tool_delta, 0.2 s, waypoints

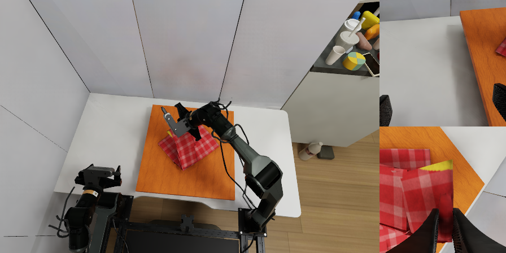R -25 776 414, -44 86 25, -52 -48 70, 12. L -320 825 244, 1 54 84, 100 5 -4, 100. Camera 1090, 2 88 47, 100 -2 0

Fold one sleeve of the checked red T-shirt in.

R483532424479491481488
